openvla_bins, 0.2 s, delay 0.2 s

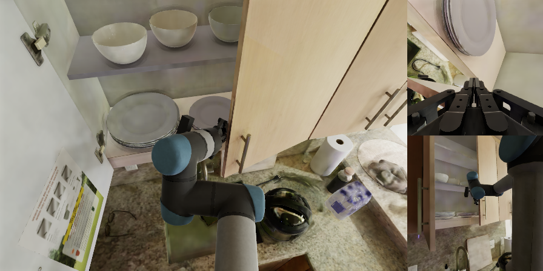R 66 2 685, 47 -13 87, 33 -89 -31, 1. Camera 1455, 0 -65 -76

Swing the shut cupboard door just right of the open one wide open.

132 134 123 127 126 127 1
